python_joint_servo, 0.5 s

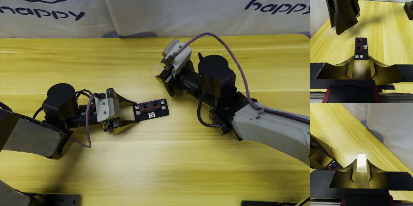R joints 35 111 46 42 -17 -8, 367 2 53, 55 74 -38, 80 -59 1, 32. L joints -19 113 20 67 57 22, 258 81 18, 20 -95 -24, -98 -21 0, 50. Camera 143 11 629, 23 2 -97, 3 -100 -1
right.servo_j([0.614, 1.945, 0.810, 0.730, -0.291, -0.138])
right.gripper.move(0.032)
left.servo_j([-0.328, 1.977, 0.352, 1.176, 0.987, 0.383])
left.gripper.move(0.050)

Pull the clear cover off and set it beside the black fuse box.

right.servo_j([0.619, 1.984, 0.805, 0.783, -0.265, -0.117])
right.gripper.move(0.019)
left.servo_j([-0.334, 1.976, 0.342, 1.186, 0.957, 0.378])
left.gripper.move(0.035)
